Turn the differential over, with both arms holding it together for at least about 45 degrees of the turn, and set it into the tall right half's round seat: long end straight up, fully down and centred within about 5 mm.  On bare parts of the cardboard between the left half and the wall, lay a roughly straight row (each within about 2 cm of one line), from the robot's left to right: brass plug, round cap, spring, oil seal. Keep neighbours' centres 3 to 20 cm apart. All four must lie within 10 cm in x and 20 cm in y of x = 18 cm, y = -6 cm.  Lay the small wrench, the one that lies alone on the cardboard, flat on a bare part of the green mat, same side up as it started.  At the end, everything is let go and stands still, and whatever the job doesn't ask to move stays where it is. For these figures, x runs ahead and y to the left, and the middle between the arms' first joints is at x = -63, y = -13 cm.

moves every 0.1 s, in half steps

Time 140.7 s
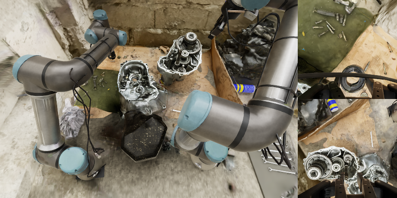C561 R571628404476596512456500410031 L431716458500600500454500589057

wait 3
L511504507
L539512531500498500490
L581524562500494500490
L629540593500490500490
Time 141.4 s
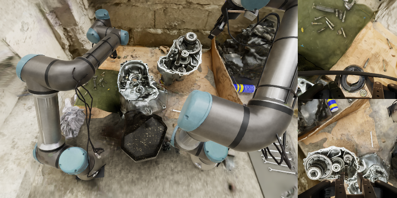C561 R571628404476596512456500410031 L435717461500600500454500589057

L673558615500486500490
L706574622500484500490
L666562593500488500490
L673570582500488500490
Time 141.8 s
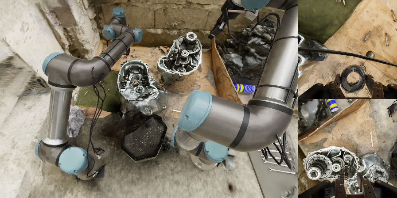C561 R571628404476596512456500410031 L456724475499600500449500586057

L668574569500488500490
L661574556500490500490
L634564541500492500490
L592546526500494500490
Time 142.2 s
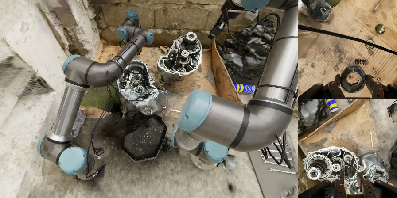C561 R571628404476596512456500410031 L475732482499600500445500584057

L554528514
L529516508
L514508504
L506504500
